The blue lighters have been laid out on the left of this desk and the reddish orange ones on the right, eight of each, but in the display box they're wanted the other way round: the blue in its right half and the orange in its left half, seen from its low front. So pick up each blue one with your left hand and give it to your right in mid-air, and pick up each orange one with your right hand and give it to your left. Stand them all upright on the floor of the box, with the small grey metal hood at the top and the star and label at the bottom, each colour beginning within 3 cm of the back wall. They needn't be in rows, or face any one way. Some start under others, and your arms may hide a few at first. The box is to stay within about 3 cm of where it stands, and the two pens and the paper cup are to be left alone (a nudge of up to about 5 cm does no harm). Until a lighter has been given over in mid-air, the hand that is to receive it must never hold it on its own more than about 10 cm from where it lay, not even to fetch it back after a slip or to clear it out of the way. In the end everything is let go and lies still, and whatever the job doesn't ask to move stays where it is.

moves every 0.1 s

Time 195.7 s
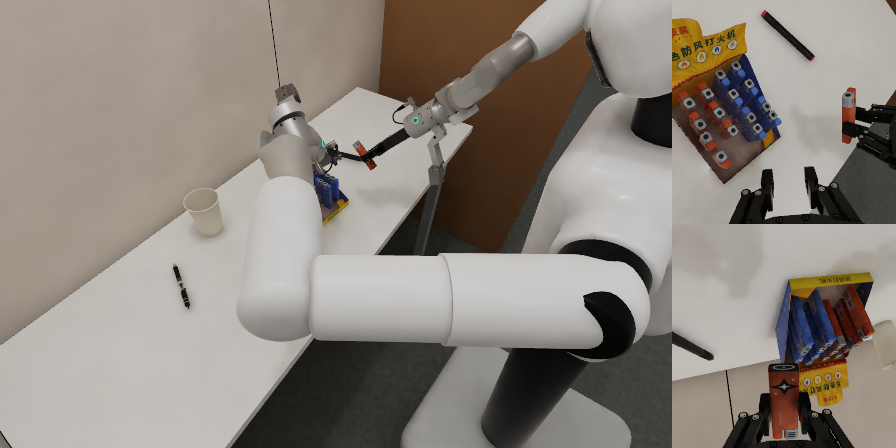C548 R516649442432570523452481415024e626563455 L493638422522576561588458521029e487581301

R490484475509485507490e505505502 L507479502503515489500
R489482474508485508490 L506479501503515489500
R489482473508485507490 L507479501503514489500
R490482476508486507490 L506479502502514490500
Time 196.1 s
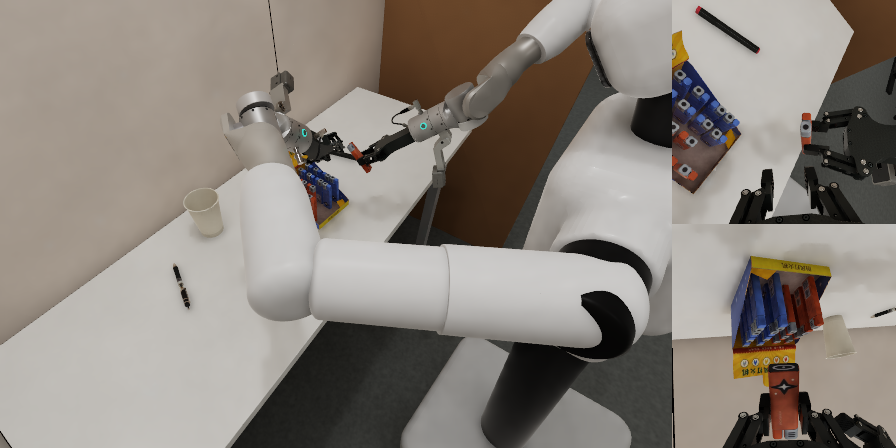C548 R512641430421559514474488404024e627564455 L498630422548568556582443499029e487580306

R494490485505491504490 L504486502501509494500e504483519
R497496494503496501490e501505501 L501491502500504497500e503483510
R497497497502498501490e501506501 L500495499500503499500
R496495496501498502490 L501494500501502499500
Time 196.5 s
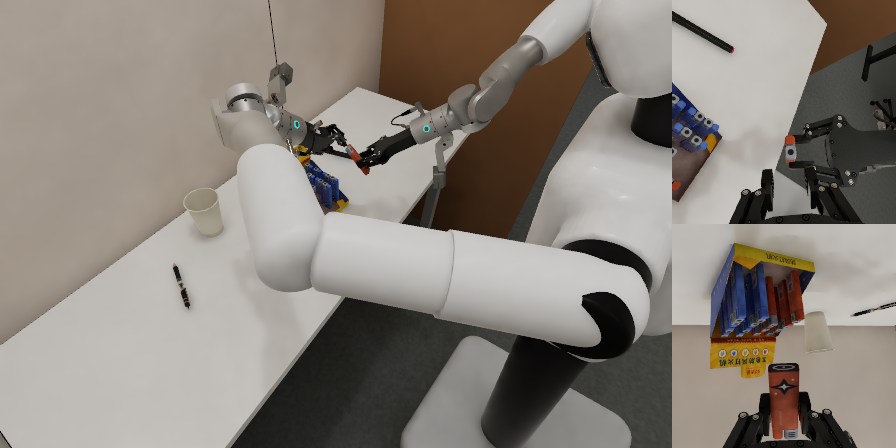C548 R511640426418557510482491402024e627564455 L499626422556564552579439492029e488575312

R496495498 L501496500
R497497500 Le501491503
R497497501 Le501491503
R497497502
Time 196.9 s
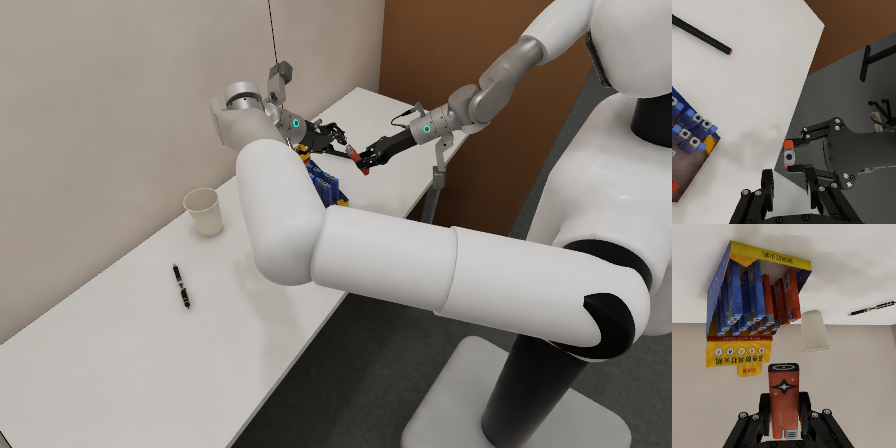C548 R511639425418556510483491402024e627564455 L499625422556564553578439492029e489573312

R497497502
R497497502
R498498501
hold
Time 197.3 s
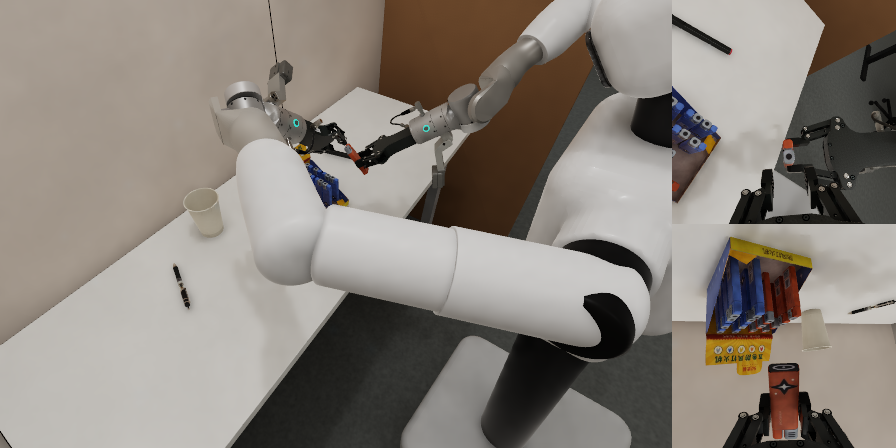C548 R510639426418556510483491402024e626564455 L499625422556564553579439491029e489573312

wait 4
L503503503
L507507505
L511511507
L512512509499500500500e503500510
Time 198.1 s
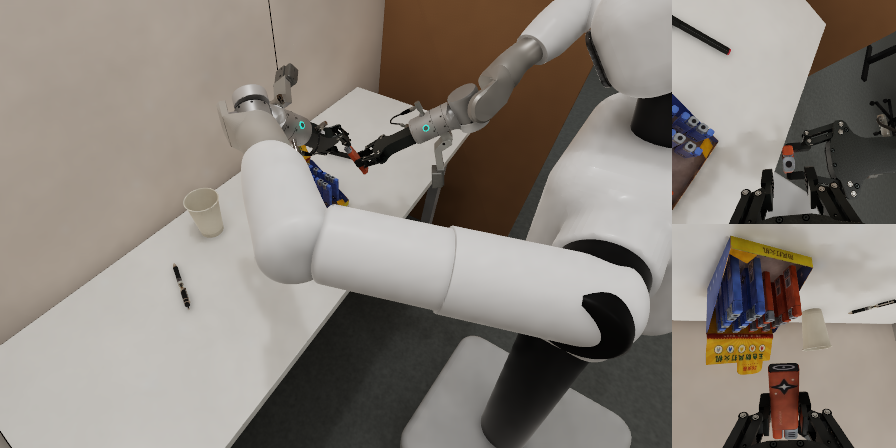C548 R510639426418556510482492402024e626564455 L502628425556564553578439492029e489574313

L511511509e503498511
L507511507
L503507504
L502506503
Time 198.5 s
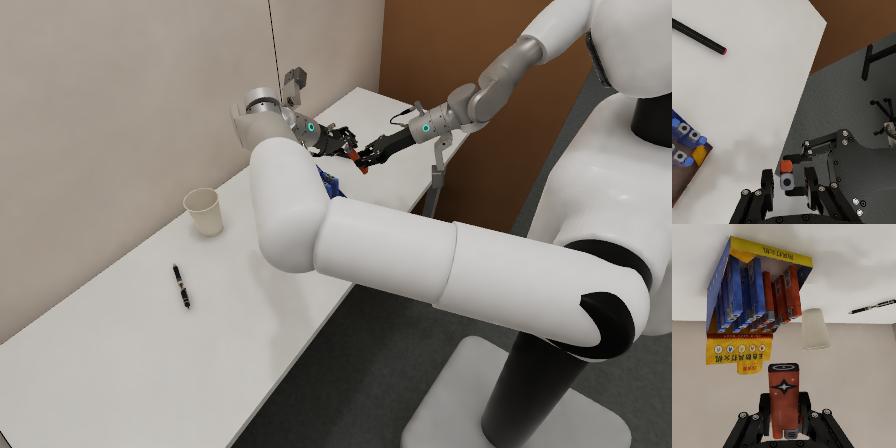C548 R510639426418556510482492402024e626564455 L506631427556565552579439492029e490574316

L501503502500500500471
L500502501500500500471e502494504
L499501500500500500483e501493503
L500500500500500500489
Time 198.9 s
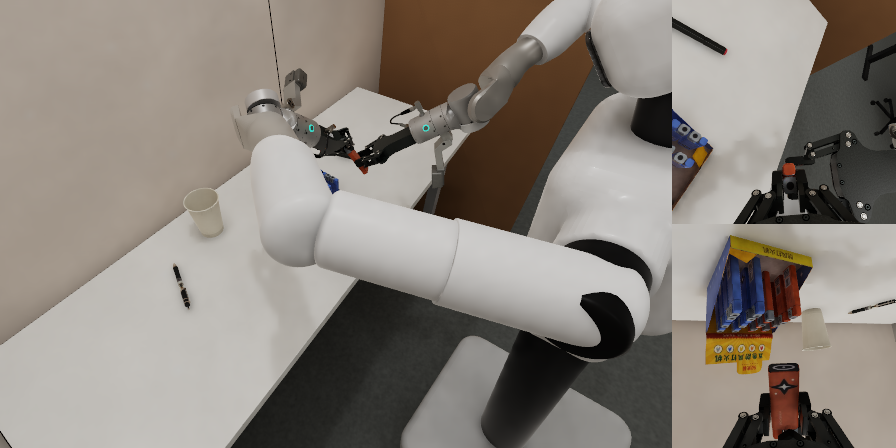C548 R510638426418556510482492402024e626564455 L506632427556565552579439492012e490572317

L500500500500500500489
L500500500500500500489
R501501501500500500516
R501500501500500500516
R506497500500500500514
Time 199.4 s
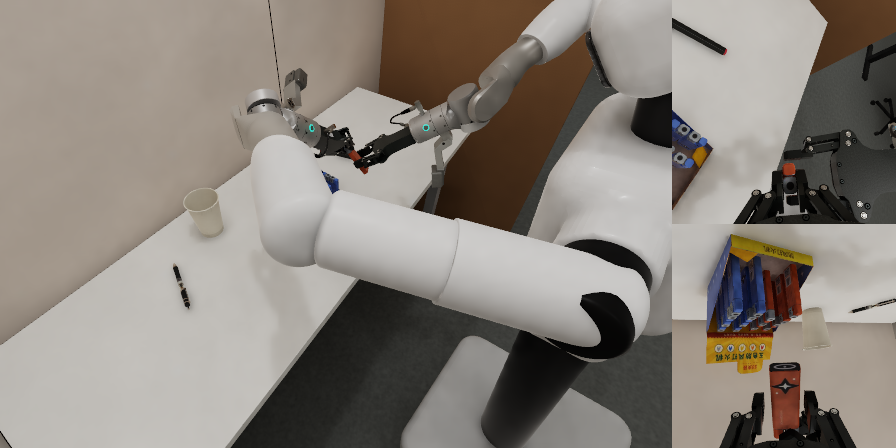C548 R510638426417556510482491402038e627564455 L506632428556565552579439492012e490572317

R511494498
R514493498 L496499500
R515494499 L493498501e503493505
R516495501 L490501501499495503490e500491497
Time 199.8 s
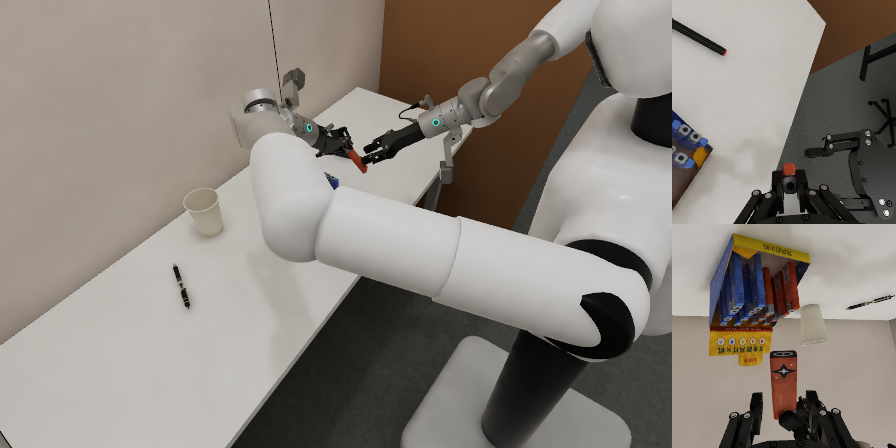C548 R515634425417555510483491402039e633563455 L504632428555565552579439493012e490571317

R517495501 L489505500498491507490
R517496503 L492506497498488509490
R516497504e523508500 L494504498499485511490
R516498504e524510500 L496504497498485512490
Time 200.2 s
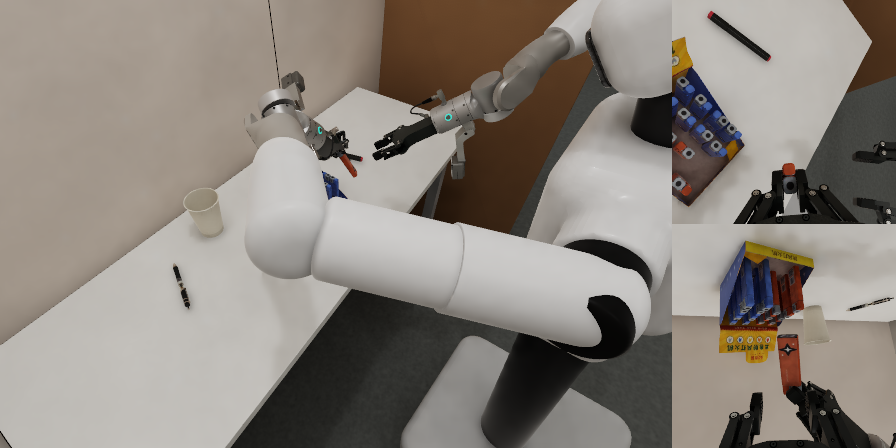C548 R521633427418556510482492402039e641565455 L500635427534573559586451512012e489568310

R515496504 L496504496498485511490
R515495504 L496505497498485511490
R515496505 L495507496497485511490
R516499505 L497507496497485511490e498508497
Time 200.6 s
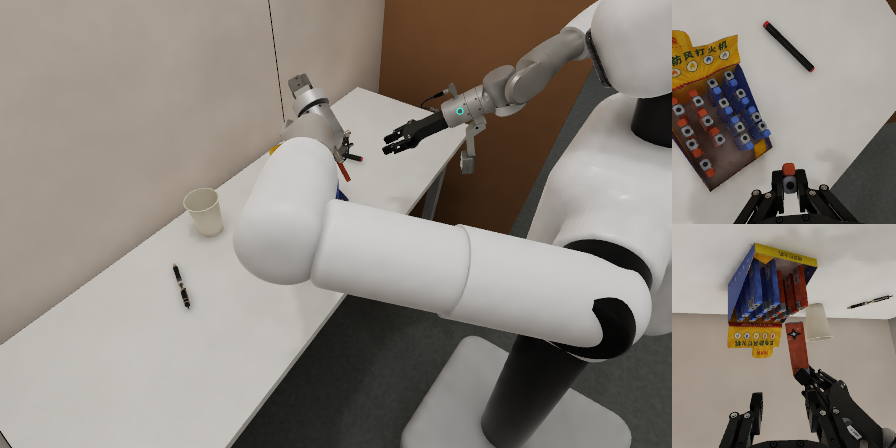C548 R527630429417555510483492402039e651567454 L497638426506579561588467534012e489566307

R517500506 L496507496498485512490e498514500
R516500506 L499507497498485510490
R516500506 L499507497497485510490
R515499505 L499506499498486510490e501517515
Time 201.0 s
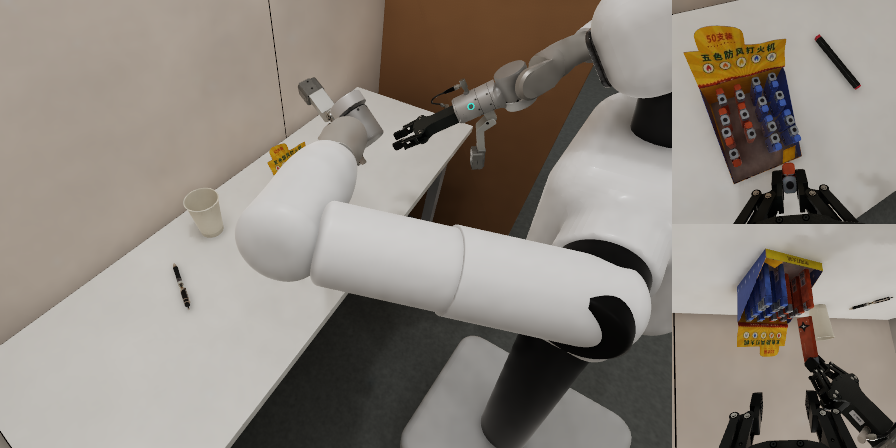C548 R533629432417555510483492402039e660570452 L494640425479580556581483555012e489569309

R513500504 L499507498498488509490e501524514
R510500503e515511495 L502506499499491505490
R509501502e512510495 L501505500499492506490
R507499502 L498504499499491507490e504514516
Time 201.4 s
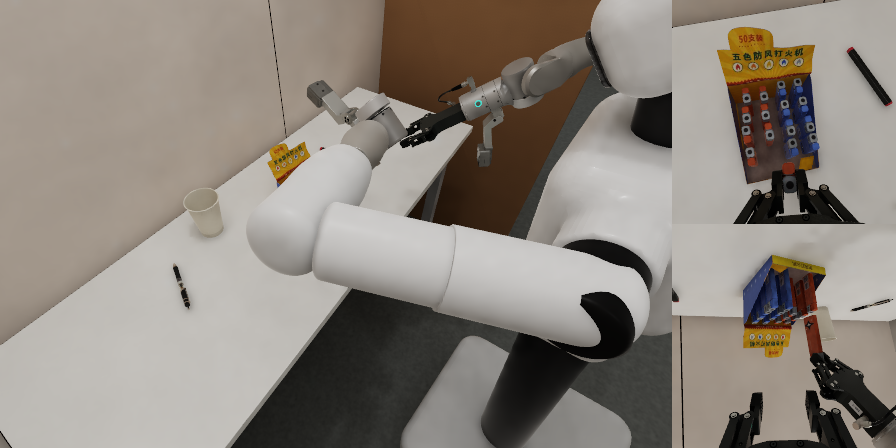C548 R537629434418556510483491402039e666574450 L492642424462578550573492567012e489575315

R507498502 L499507498498490507490e505516518
R504498500 L501505500499494503490
R504498500 L500504501499496503490
R504498501500499500500 L495504499499493505490
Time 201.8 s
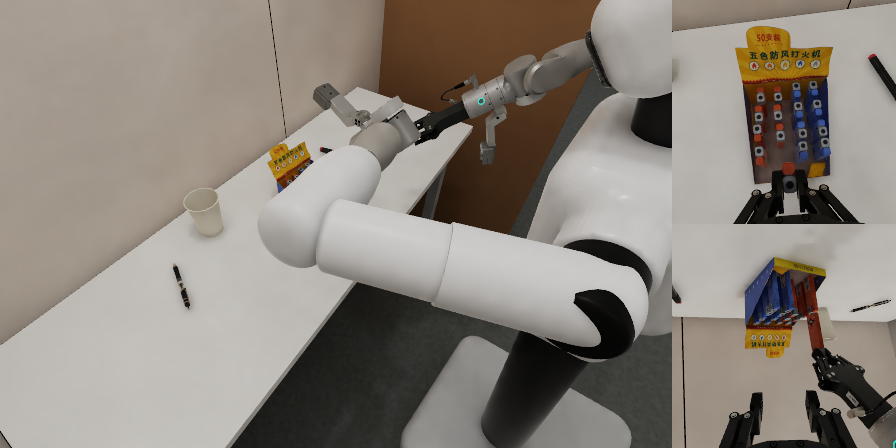C548 R539629435418556509483491402039e669575448 L492644424452575545567498575012e491578320

R503499501 L498504499499496503490
L500502499
hold
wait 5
L495507503
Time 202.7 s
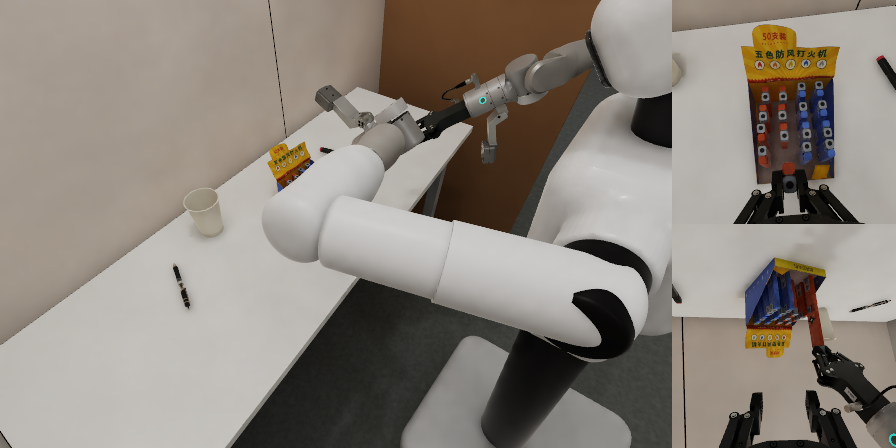C548 R539629435418556509484491402039e670576448 L491645424450575543565500576012e492579322

L492514506500498501490
L490523508
L490527509
L491530506
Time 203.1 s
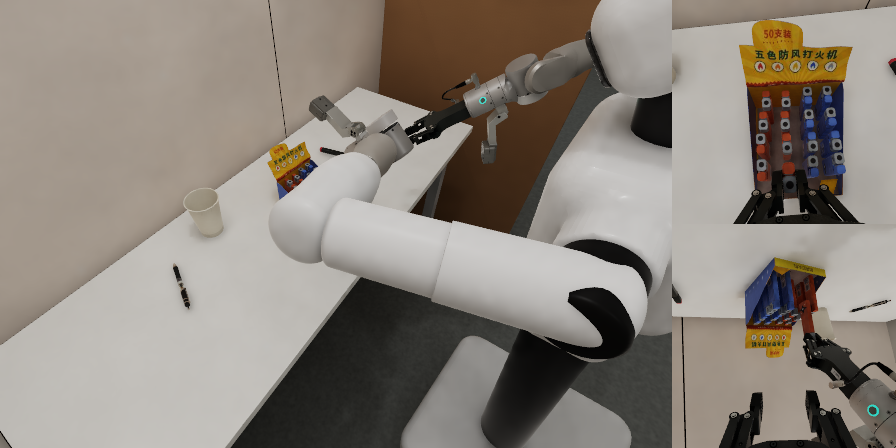C548 R539629435418556509484491402039e670576448 L487653427448574543564500577012e493583325

L494532504
L498531502
L498530501
L500522501e503516501
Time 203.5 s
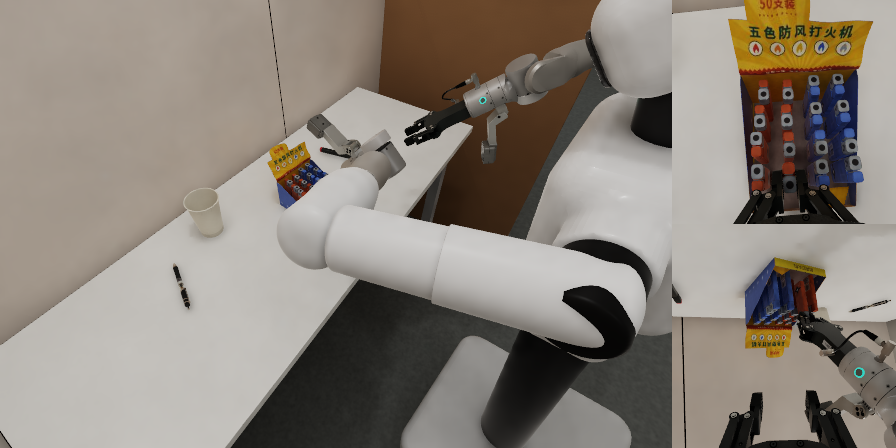C548 R539629435418556509484491402039e670576448 L485665428448574542564501577012e494589326

L500515501e502512500
L501508501
L501504501
L501503501
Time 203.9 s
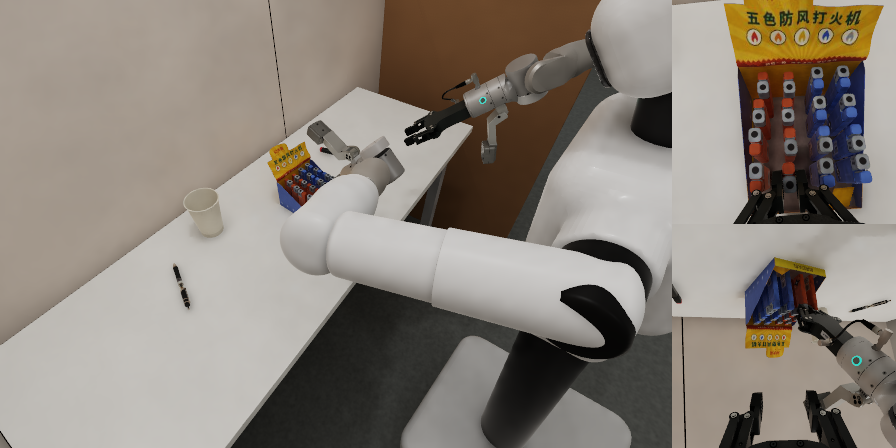C548 R539629435418556509484491402039e670576448 L485668428448575542564501577012e495591326

L501502501
L501501501
hold
L501500501500501500514
L501500501500501500507
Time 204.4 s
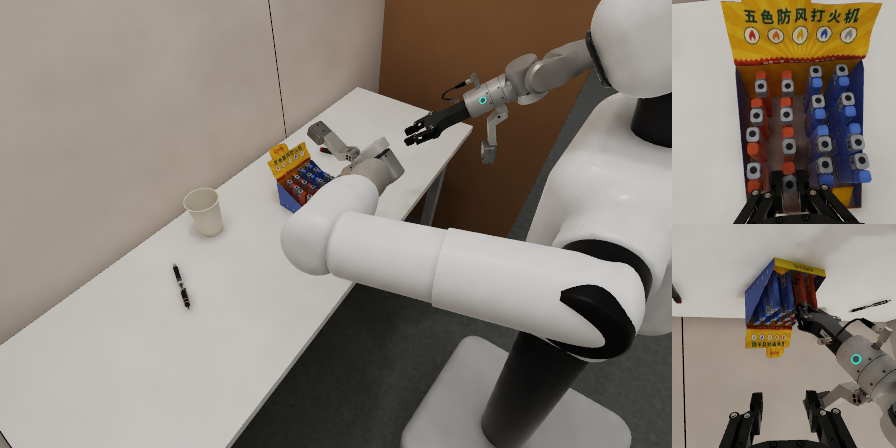C548 R539629435418556509484491402039e670576448 L486668428449575542564500577016e495592327

hold
hold
L500493500
L501486499
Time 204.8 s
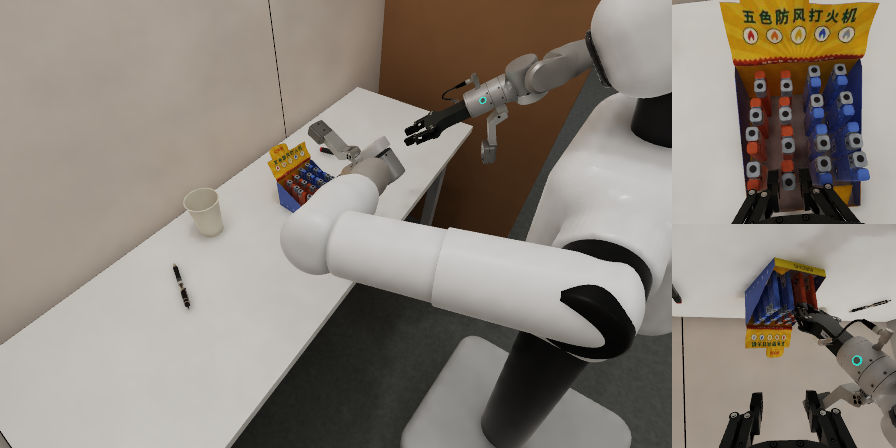C548 R539629435418556509484491402039e670576448 L486667428449575542564501576019e495591326

L501474499501500500511
L502468498501500500511
L502464498501500500507
L502465497
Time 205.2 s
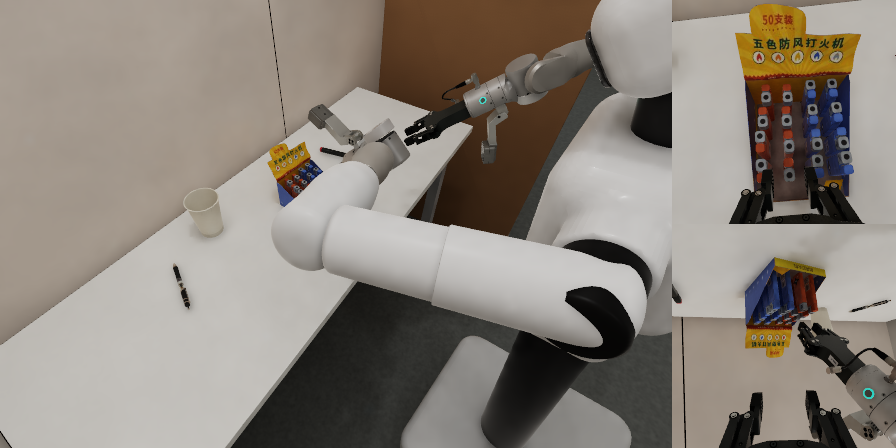C548 R539629435418556509484491402039e670576448 L487655426449575542564500577029e493585324

L502465497
L502466496
L501472497
L501479498
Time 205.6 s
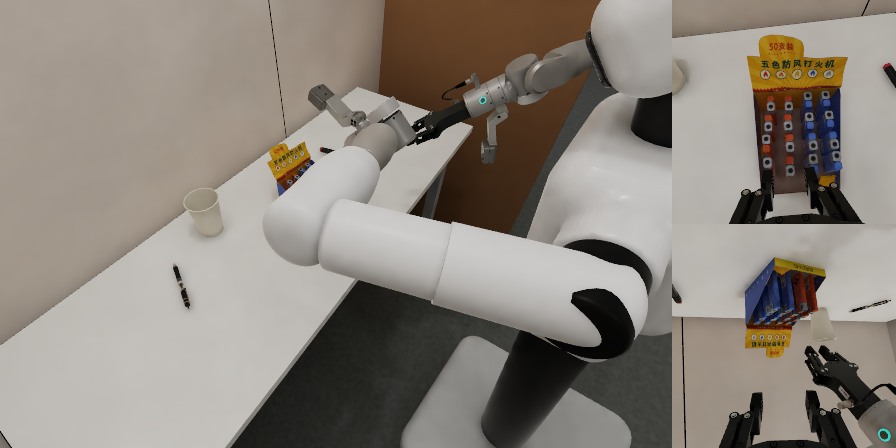C548 R539629435418556509484491402039e670576448 L488644425449575543564500577029e492580322

L500489499
L500495500
hold
hold
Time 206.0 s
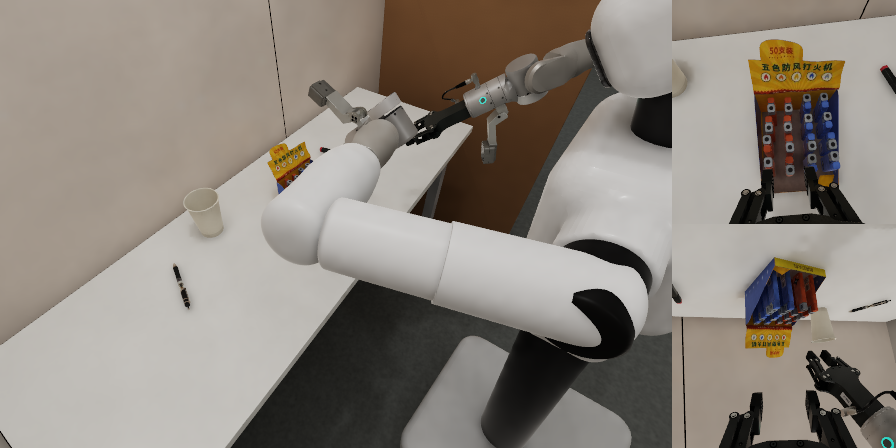C548 R539629435418556509484491402039e670576448 L488642425449574543565500576029e491579321

hold
hold
hold
hold
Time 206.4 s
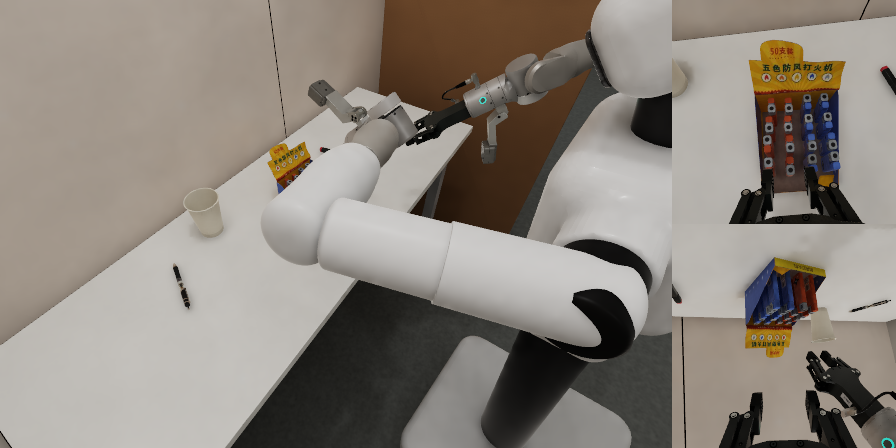C548 R539629435418556509484491402039e670576448 L488642424449574543564500576029e491579321

hold
hold
hold
hold
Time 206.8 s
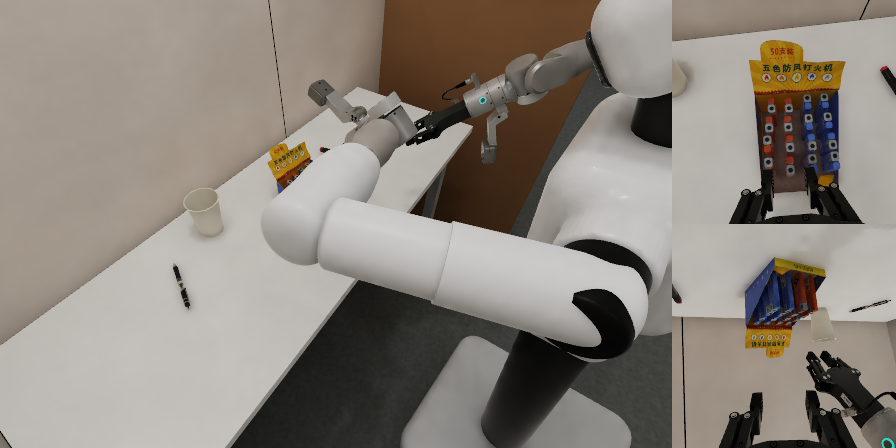C548 R539629435418556509484491402039e670576448 L488642424449574543564500576029e491579321

hold
hold
hold
hold
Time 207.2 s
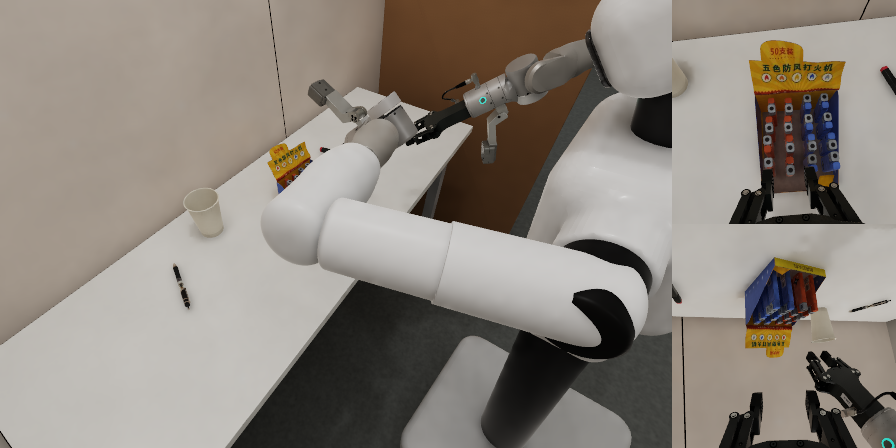C548 R539629435418556509484491402039e670576448 L488642424449574543564500576029e491579321

done
